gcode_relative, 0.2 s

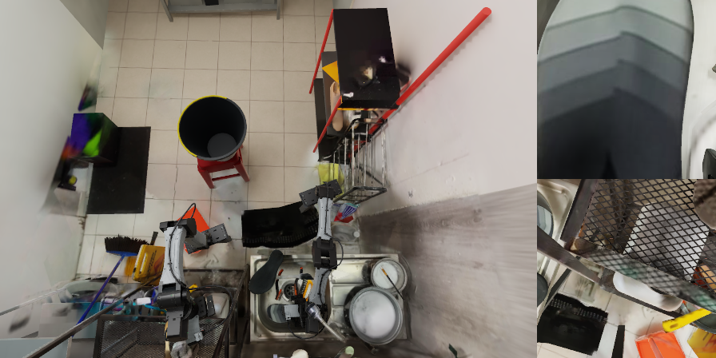R 280 -355 309, 47 1 -89, 0 -100 -1, 98. L 485 -43 -89, 5 -54 -84, -95 22 -21, 89. Camera 119 -26 1382, -20 8 -98, 37 93 0

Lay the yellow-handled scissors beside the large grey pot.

T2 G91 G1 X-0.5 Y4.7 Z16.9 A0.0 B0.0 C0.0 S89.4
